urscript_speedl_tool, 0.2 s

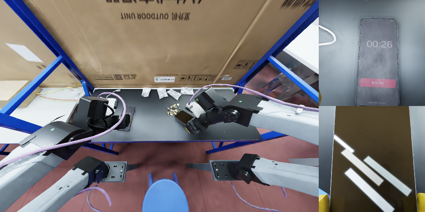R 191 449 178, -17 97 18, 79 2 62, 75. L -213 416 193, 0 80 60, 100 1 -2, 92. Camera 528, 1 84 54, 100 -1 0

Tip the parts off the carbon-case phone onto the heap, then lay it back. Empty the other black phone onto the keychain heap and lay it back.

speedl(in_tool([0.000, 0.000, 0.000, -0.01, -0.02, 0.01]), a=5) # right
rq_move(91) # right
speedl(in_tool([0.002, 0.001, -0.003, 0.00, 0.01, 0.00]), a=5) # left
rq_move(0) # left
